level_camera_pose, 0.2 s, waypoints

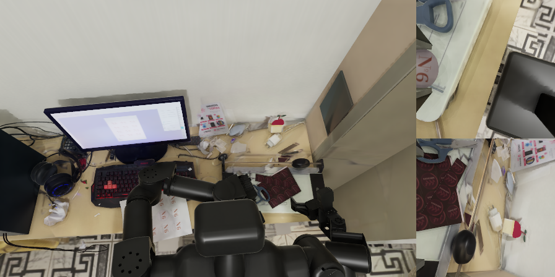R 361 1014 247, -24 60 76, 95 -2 31, 107. L 121 1101 230, 1 100 -1, -93 0 -37, 47. Camera 1166, -2 90 44, 100 2 0
R590754312476560576595498531107 L530775307501600499407500463047

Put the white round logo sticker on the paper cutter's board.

L530776308500600500407500464040
